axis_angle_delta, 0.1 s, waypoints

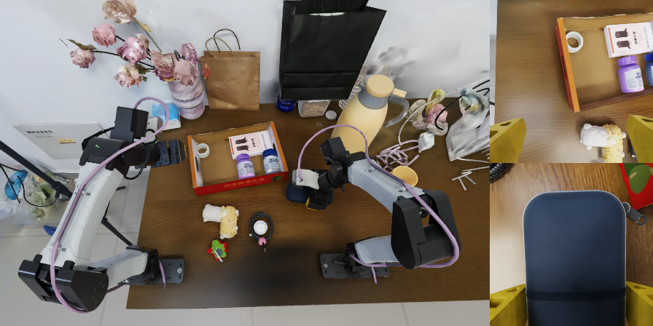R 224 -198 68, 6 37 -93, 99 -15 1, 68. L 277 234 254, 49 -20 -85, 1 -97 24, 79. Camera -133 6 919, 49 1 -87, -3 -100 -2

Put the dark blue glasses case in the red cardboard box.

right position: 0.6 2.3 7.6; rotation: -0.42 0.89 -0.17 0.7; gripper: 6.4
left position: 0.0 -0.1 0.0; rotation: -0.17 -0.18 -0.97 0.6; gripper: 8.0
